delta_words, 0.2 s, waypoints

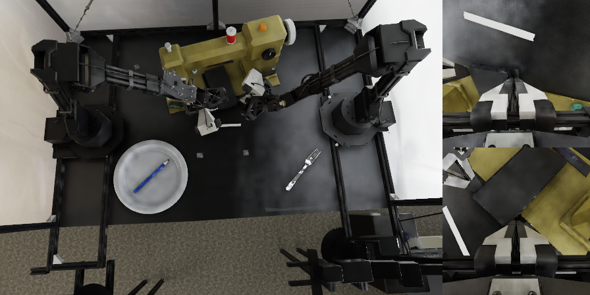R 62 876 399, -63 70 34, 48 0 88, 0. L -35 876 370, 31 92 23, -91 35 -22, 0. Camera 895, -1 97 23, 100 1 0

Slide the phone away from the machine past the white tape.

R up 2 near 10 ccw 1 open 1 L right 10 up 4 near 6 tipright 1
